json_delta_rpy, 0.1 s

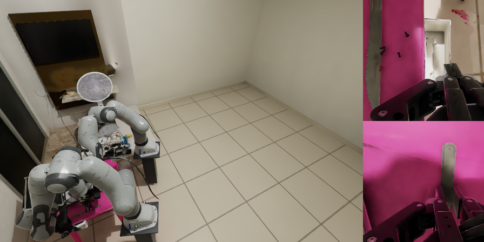R 303 218 13, -1 -1 -100, -36 93 0, 13. L 379 334 -15, -43 -15 -89, -34 94 1, 2. Camera -271 858 1240, -6 -79 -62, -100 8 0

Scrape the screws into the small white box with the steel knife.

{"right": {"position": {"x": -2.3, "y": 4.4, "z": 0.4}, "rotation": {"roll": -0.1, "pitch": 0.0, "yaw": 0.3}, "grip": 0.00}, "left": {"grip": 0.00}}
